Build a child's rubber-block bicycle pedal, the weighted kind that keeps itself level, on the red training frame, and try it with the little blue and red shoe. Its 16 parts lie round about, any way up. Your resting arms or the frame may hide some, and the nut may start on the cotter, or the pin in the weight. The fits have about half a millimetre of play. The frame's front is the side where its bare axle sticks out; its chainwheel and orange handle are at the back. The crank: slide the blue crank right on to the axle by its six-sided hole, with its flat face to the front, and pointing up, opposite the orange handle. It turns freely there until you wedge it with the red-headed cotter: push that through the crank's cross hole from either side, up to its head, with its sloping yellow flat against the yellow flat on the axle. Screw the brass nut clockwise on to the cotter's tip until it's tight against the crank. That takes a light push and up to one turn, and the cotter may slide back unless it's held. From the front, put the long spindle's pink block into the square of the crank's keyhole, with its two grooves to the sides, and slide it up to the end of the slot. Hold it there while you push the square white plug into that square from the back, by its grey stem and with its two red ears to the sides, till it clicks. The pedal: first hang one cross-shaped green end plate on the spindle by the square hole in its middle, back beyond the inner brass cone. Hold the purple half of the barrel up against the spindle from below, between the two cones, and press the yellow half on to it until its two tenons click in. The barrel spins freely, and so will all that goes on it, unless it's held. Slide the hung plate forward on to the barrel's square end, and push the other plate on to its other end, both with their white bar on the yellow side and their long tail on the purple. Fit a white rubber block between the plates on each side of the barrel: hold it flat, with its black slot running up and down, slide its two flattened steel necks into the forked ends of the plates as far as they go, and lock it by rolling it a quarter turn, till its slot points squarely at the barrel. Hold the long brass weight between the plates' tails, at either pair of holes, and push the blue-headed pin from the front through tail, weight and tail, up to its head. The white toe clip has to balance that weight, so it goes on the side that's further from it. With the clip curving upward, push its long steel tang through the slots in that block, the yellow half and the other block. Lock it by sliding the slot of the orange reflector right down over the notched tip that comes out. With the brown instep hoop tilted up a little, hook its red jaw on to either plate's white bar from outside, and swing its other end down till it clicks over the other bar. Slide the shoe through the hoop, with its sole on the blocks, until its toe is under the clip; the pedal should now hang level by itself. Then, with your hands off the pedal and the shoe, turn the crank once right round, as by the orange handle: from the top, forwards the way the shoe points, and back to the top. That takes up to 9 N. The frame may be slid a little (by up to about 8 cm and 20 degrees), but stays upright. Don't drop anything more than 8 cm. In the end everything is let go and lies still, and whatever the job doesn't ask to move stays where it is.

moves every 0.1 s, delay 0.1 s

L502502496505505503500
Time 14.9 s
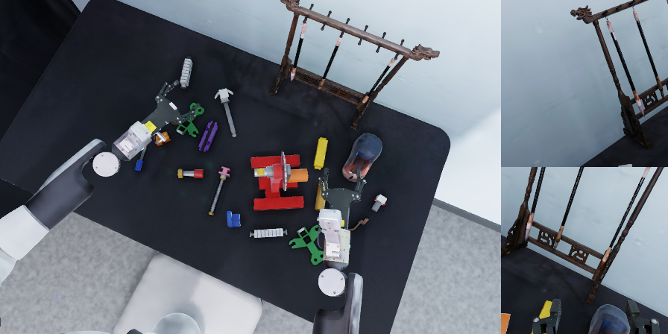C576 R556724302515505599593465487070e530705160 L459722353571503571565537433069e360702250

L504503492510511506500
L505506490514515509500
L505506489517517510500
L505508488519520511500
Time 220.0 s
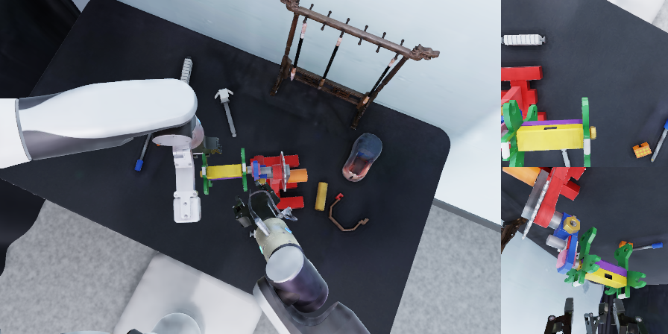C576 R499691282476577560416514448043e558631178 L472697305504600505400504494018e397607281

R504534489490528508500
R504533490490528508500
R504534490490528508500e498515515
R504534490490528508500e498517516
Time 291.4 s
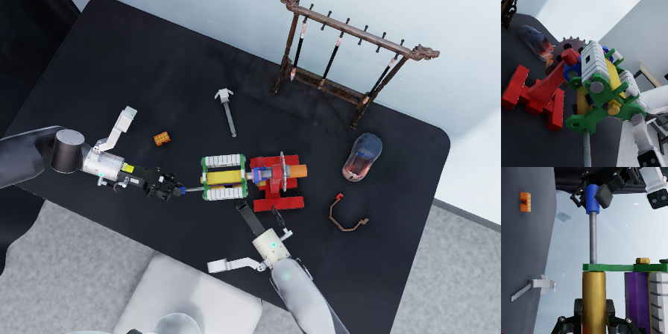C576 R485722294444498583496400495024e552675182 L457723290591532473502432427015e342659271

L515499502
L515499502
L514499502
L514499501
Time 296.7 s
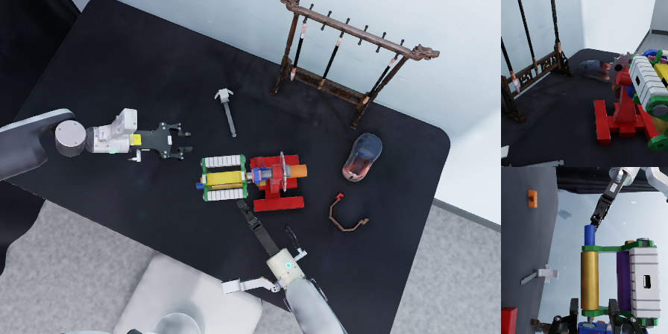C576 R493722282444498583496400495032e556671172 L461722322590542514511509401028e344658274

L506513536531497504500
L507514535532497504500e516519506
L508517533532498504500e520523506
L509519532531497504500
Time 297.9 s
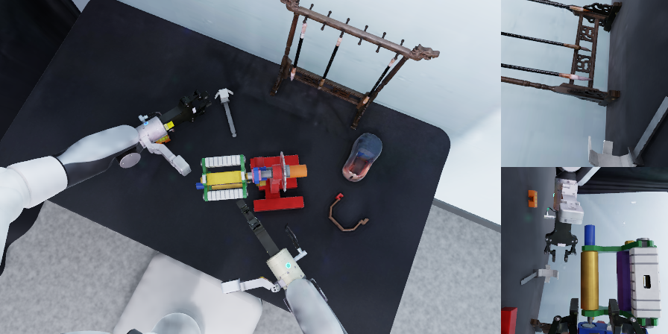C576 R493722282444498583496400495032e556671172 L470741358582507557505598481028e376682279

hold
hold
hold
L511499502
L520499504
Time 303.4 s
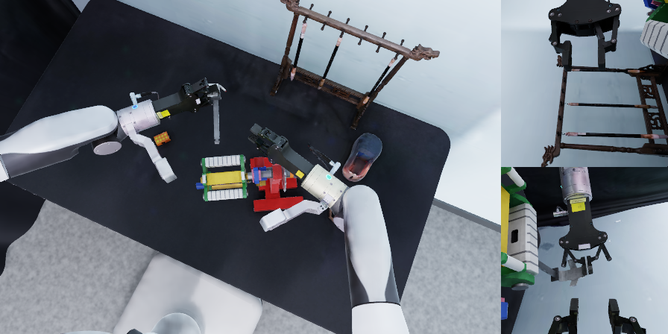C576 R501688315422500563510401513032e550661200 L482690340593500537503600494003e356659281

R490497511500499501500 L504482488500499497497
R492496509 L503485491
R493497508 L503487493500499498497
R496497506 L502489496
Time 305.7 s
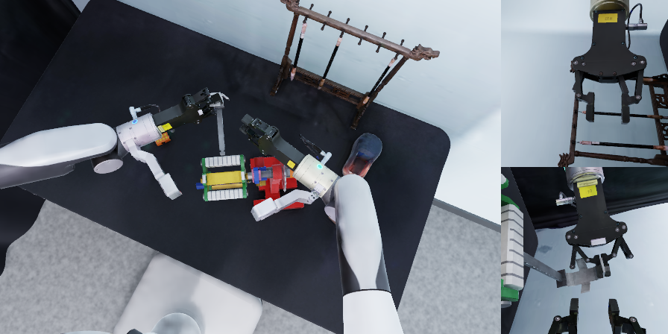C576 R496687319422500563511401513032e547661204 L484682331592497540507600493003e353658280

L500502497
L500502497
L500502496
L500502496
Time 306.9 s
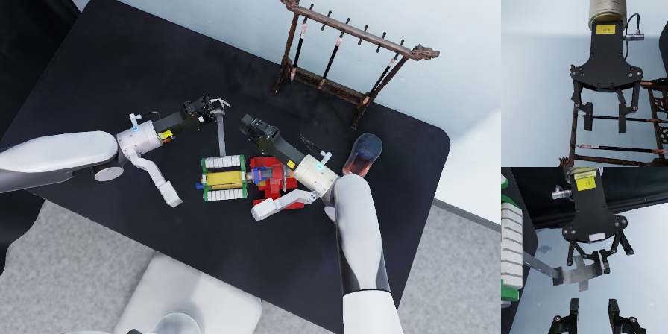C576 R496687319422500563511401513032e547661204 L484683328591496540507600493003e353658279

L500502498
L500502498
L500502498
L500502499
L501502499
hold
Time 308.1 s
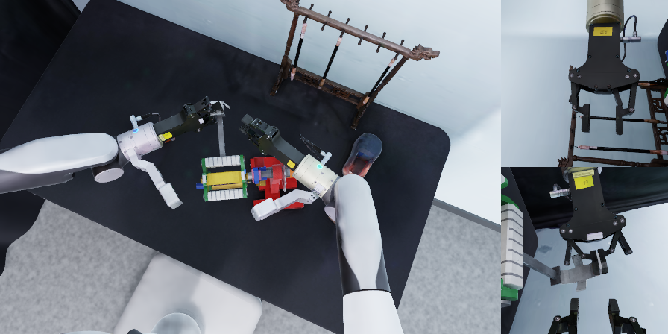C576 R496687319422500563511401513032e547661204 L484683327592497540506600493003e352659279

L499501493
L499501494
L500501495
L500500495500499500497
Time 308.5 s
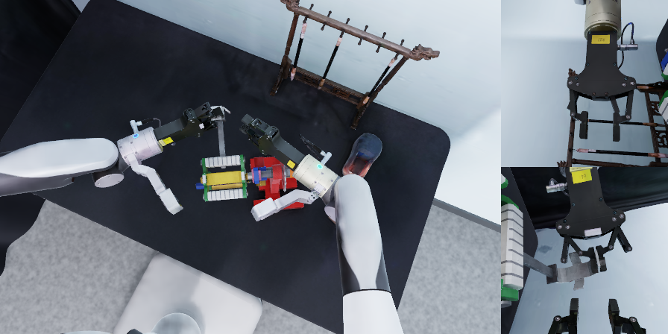C576 R496687319422500563511401513032e547661204 L484684324592497540506600493003e352659279

L499500496
L499500498
hold
hold
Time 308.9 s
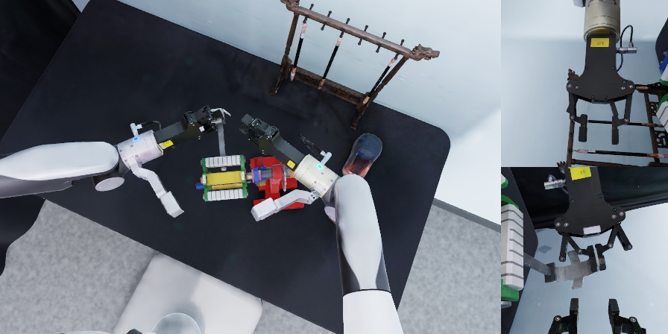C576 R496687319422500563511401513032e547661204 L484684323591497541506600493003e352659279

hold
L500500499
L500500497
L500500496
L500501496
L500501496
L501501495
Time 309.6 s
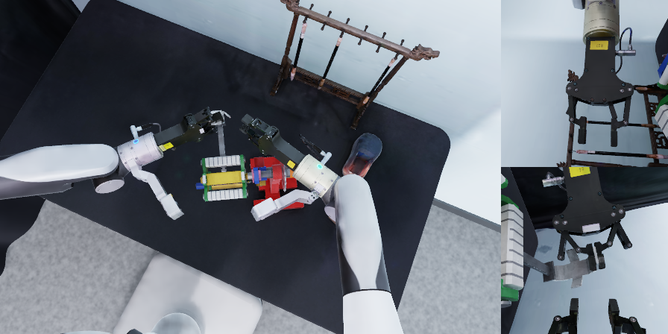C576 R496687319422500563511401513032e547661204 L484684322591497541506600493003e352659279

L501501494
L501501493
L501501491
L501502488
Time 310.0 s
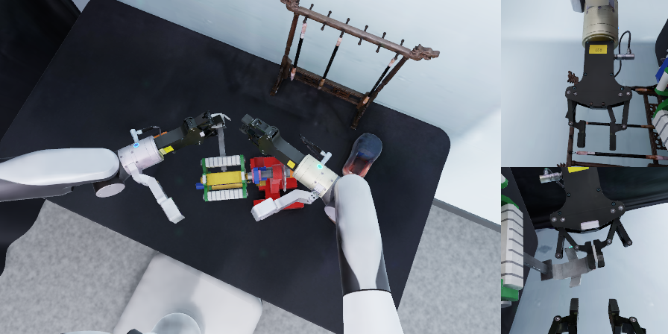C576 R496687319422500563511401513032e547661204 L485685320591497541506600493003e352659279

L501502492
L501501494
L501501494
L501502491
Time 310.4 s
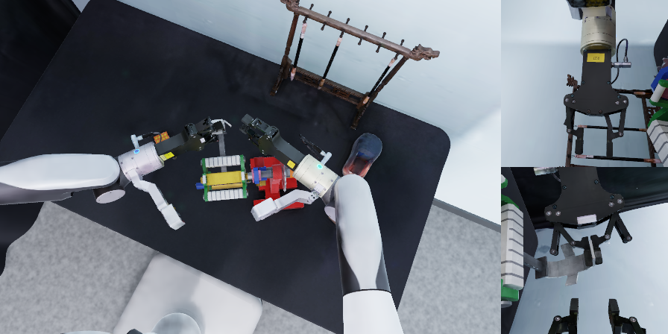C576 R496687319422500563511401513032e547661204 L485685317591497541506600493003e352660279

L501502491
L501502491
L501501494
L501501497
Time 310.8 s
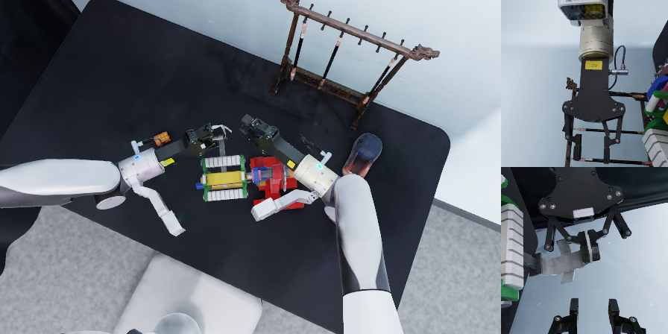C576 R496687319422500563511401513032e547661204 L485686314591497541506600493003e351660278

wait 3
L500500498
L500500497
L500501496
L500500496
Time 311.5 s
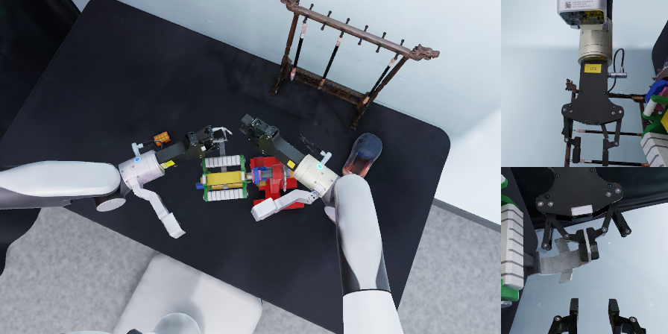C576 R496687319422500563511401513032e547661204 L485686313591497541506600493003e351660278

L500501496
L501501496
L501500496
L501501495
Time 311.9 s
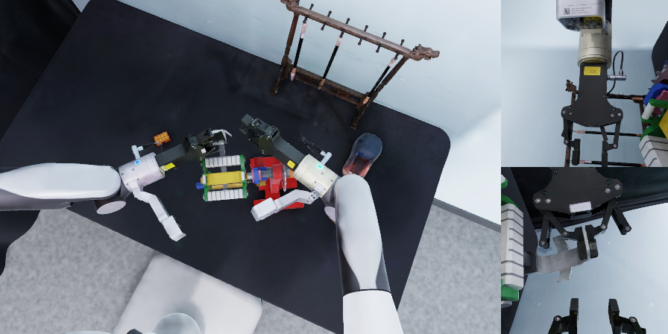C576 R496687319422500563511401513032e547661204 L485686312591497541506600493003e351660278

L500501496
L500500496
L500500498
hold
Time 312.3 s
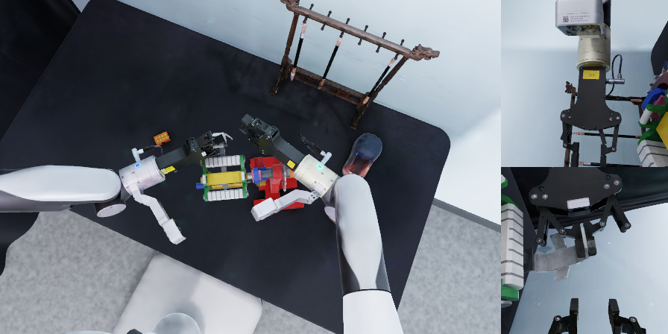C576 R496687319422500563511401513032e547661204 L485686310591497541506600493003e351661278

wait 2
L500500497
L501501493
L501501491
L501501491
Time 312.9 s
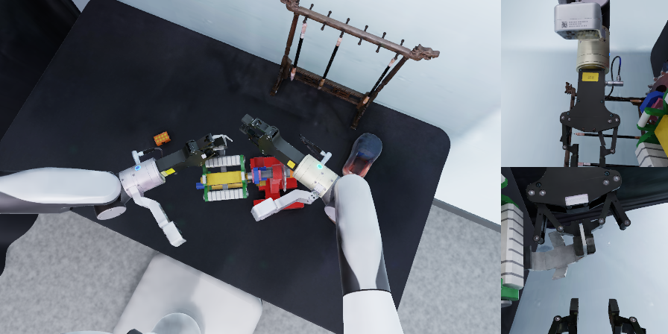C576 R496687319422500563511401513032e547661204 L485687309591497541506600493003e351661278

L501501492
L501502492
L501501491
L501501494
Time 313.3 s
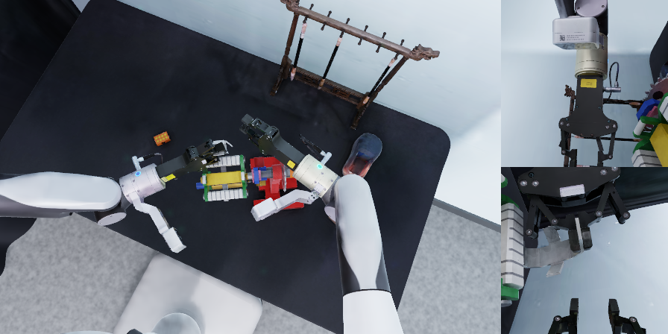C576 R496687319422500563511401513032e547661204 L486687306591497541506600493003e352661278

L501501495
L501500496
L501500497
hold
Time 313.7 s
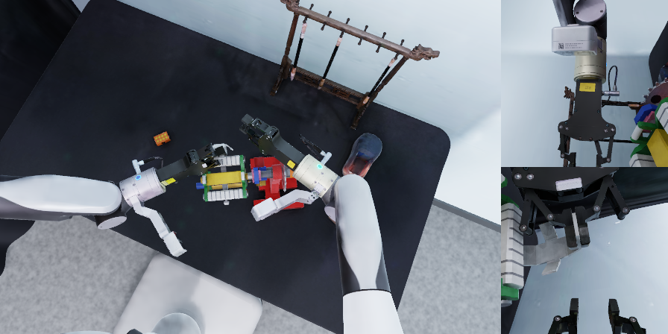C576 R496687319422500563511401513032e547661204 L486687304591497541506600493003e352662278

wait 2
L500501501497500500497
L500503503494501500497
L500504505492501499497
L500504506491500499497
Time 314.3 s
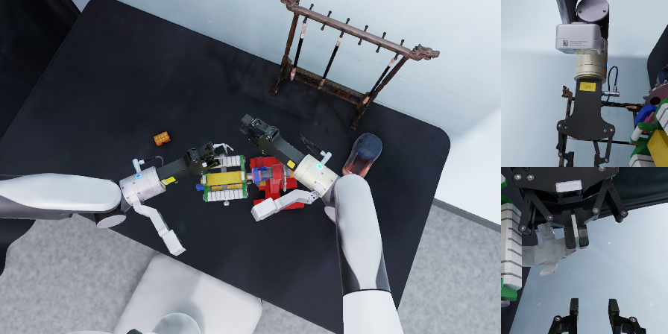C576 R496687319422500563511401513032e547661204 L486688305591499541507599488003e351662278

L499504506491500500497
L499504505492501500497
L499502503496501500514
L500501501499500500513
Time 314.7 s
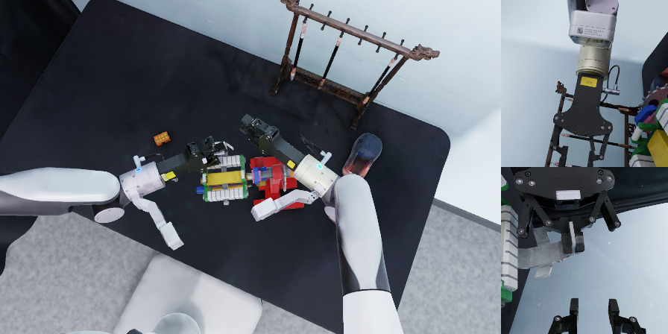C576 R496687319422500563511401513032e547661204 L486689307592503540508597476004e351661278

L499501501500500500511
hold
hold
L499501502
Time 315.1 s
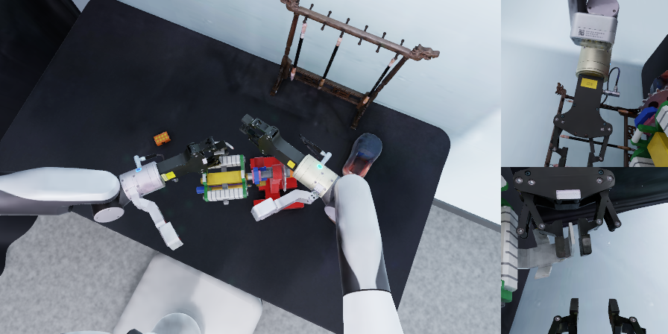C576 R496687319422500563511401513032e547661204 L486689307592502539508597476015e351661278

L499501502
L493501499
L487500495
L479502495497499500533
L473504498495498499533
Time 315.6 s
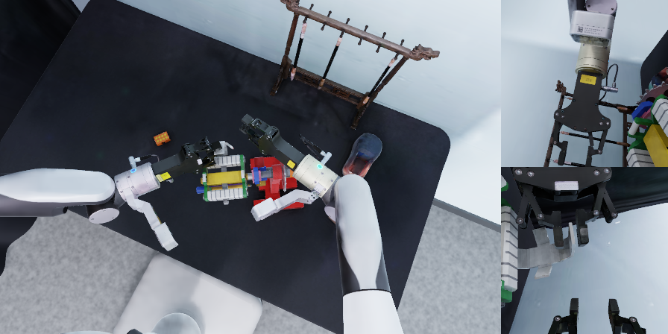C576 R496687319422500563511401513032e547661204 L482689306592503540508597475020e348660276

L469509505491496498523
L468514510488495497506
L475512510490496498500
L476514511489496498500
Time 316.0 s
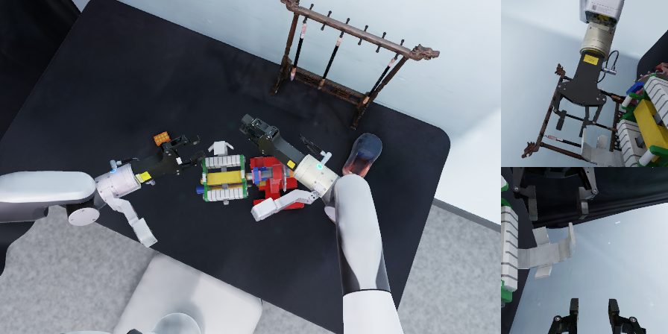C576 R496687319422500563511401513032e547661204 L471693308590505544512592464047e340657270

L474516513487496497500
L476515513489496498500
L477517513489496498500
L475520513486496497500
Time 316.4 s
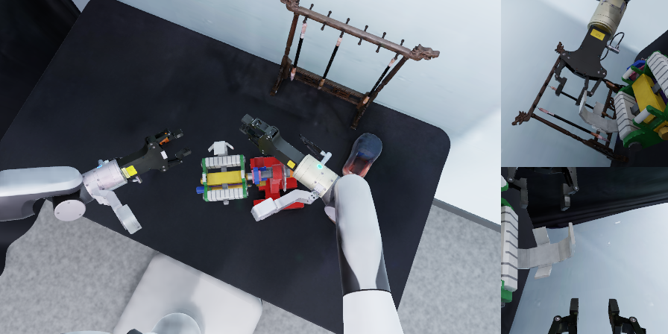C576 R496687319422500563511401513032e547661204 L461699313588510547518584449047e336655267

L479518511488496499500
L479519510488496499500
L478521511486497497500
L481519510489497499500
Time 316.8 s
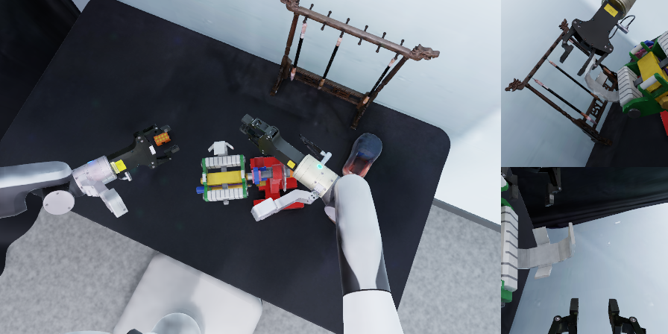C576 R496687319422500563511401513032e547661204 L453706318585516549524572435047e333653264

L481520509489497499500
L480524509485497498500
L482521509489497499500
L484520508489497499500
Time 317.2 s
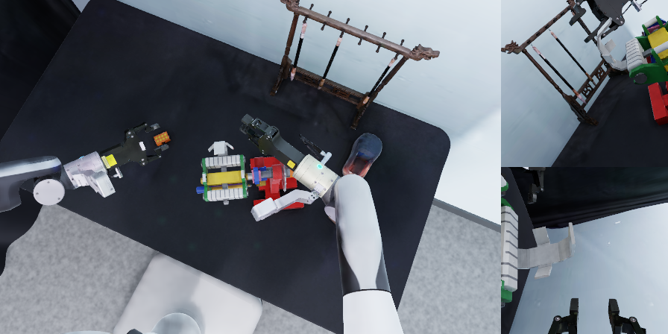C576 R496687319422500563511401513032e547661204 L445715322584523550529559425047e332652263

L481526507485497498500
L484521506489497499500
L484522506489497500500
L483527506485497499500
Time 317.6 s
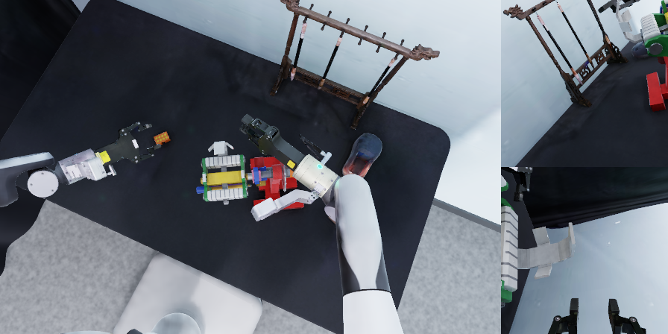C576 R496687319422500563511401513032e547661204 L438724325582530549533545417047e332653263

L486523505488498499500
L488523503489498499500
L485528504486498499500
L487525503488498499500
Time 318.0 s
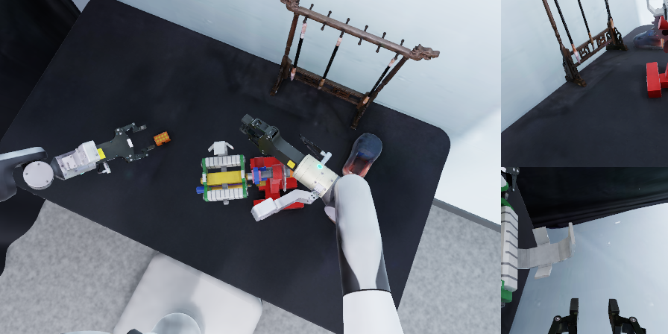C576 R496687319422500563511401513032e547661204 L432734327581538545537527411047e333654263

L488522503490498500500
L490522500490498500500
L490521501491498500500e502510500
L493518500492499500500e502509499
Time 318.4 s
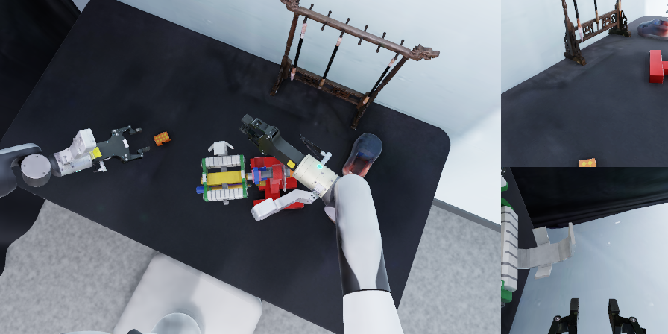C576 R496687319422500563511401513032e547661204 L426743328579544542540514409047e334656264

L496511500495500499500
L497508499496500500500
L498507500496499500500
L498507500497499500500
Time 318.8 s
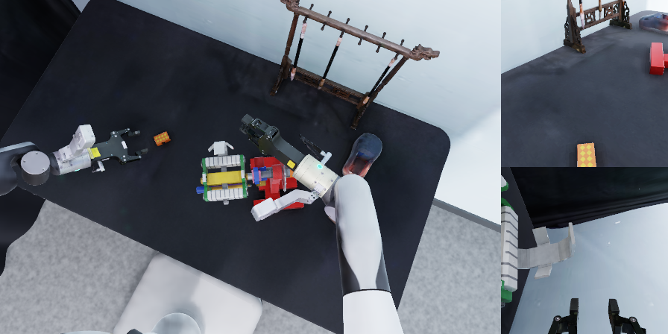C576 R496687319422500563511401513032e547661204 L424748328579548539541507409047e334658264

L498507499497500499500
L498507499497500499500
L498508499497500500500
L499507499497500500500
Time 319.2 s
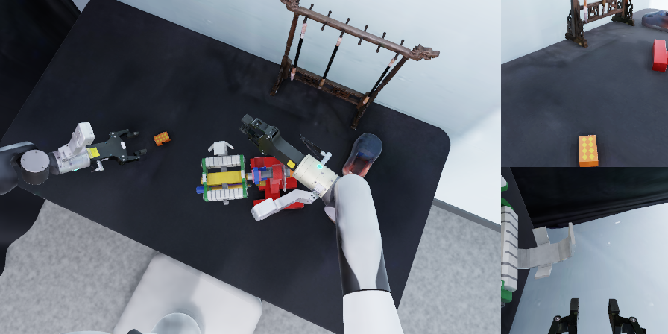C576 R496687319422500563511401513032e547661204 L422750328578549538542503409047e335659264

L499505499
L501502499
L502501499
L502500499
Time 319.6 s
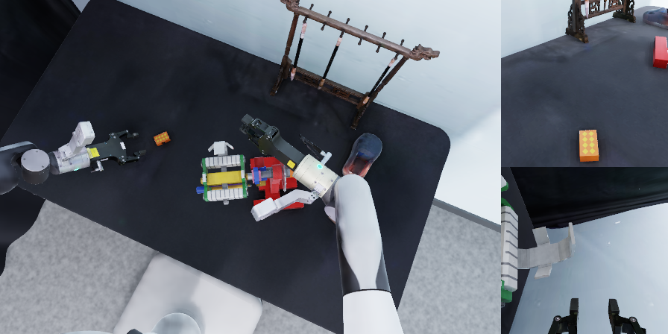C576 R496687319422500563511401513032e547661204 L422752328578550537543501410047e335660265

L502500499
L502500499
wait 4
L510501504
L521503509499500500500
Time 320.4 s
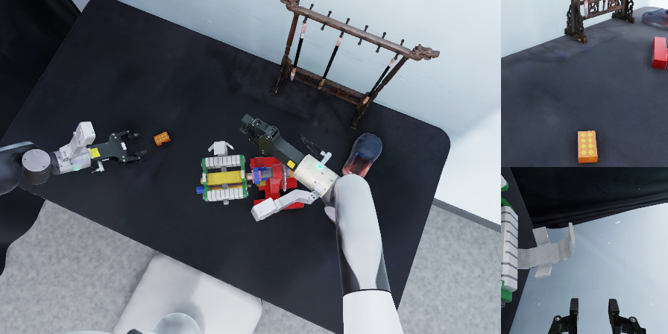C576 R496687319422500563511401513032e547661204 L423752328578550537542501409047e336660265

L527502514
L525501514
L520502512
L513500508
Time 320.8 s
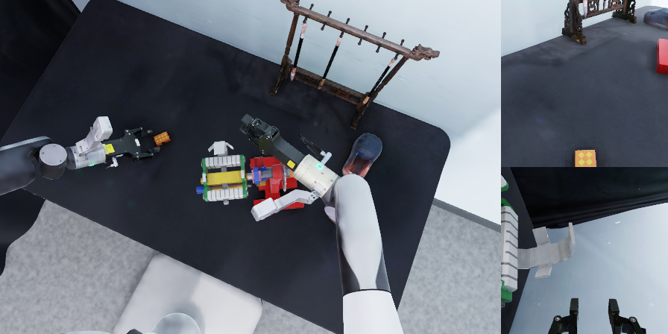C576 R496687319422500563511401513032e547661204 L431755331578550536542499409047e341664268

L510501507
L509502507
L509502507
L507501507
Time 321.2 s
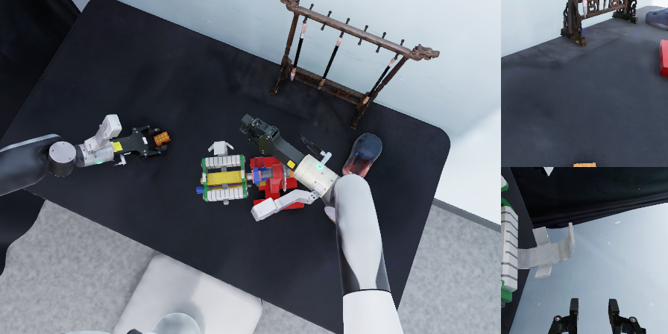C576 R496687319422500563511401513032e547661204 L435756333579550536542499409047e344667270

L506501506500499500500
L506501505
L507501505
L506501505
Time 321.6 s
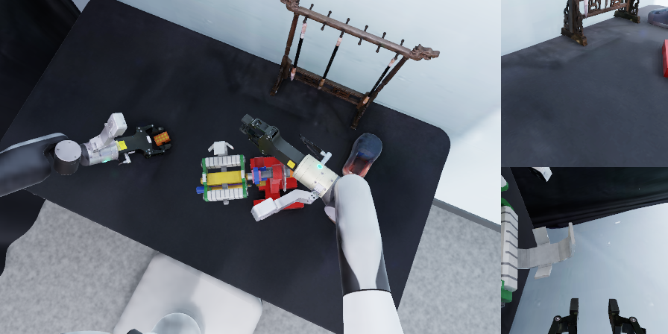C576 R496687319422500563511401513032e547661204 L438757334578551536542499409047e346668271

L503499505
L501499504
L500499502
L500499502
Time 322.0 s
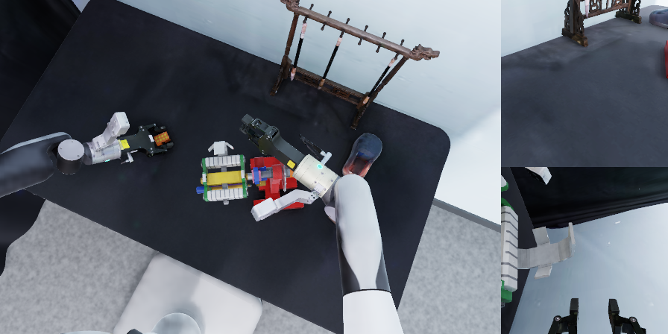C576 R496687319422500563511401513032e547661204 L439758335578550536543499410047e347669272

L500499502
L500499502
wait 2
L500499501500500500460
L500499500500500500460
L500499500500500500464
L500499500500500500475
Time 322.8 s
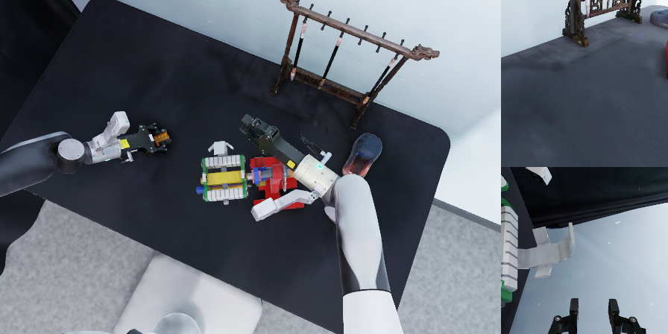C576 R496687319422500563511401513032e547661204 L439758336578551537543499410025e347669272

L500499500500500500475
L500500500500500500475
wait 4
R503499495496498497500 L499494500
R505499490493497494500 L499487499
R509497486492497490500 L492482497502504501490
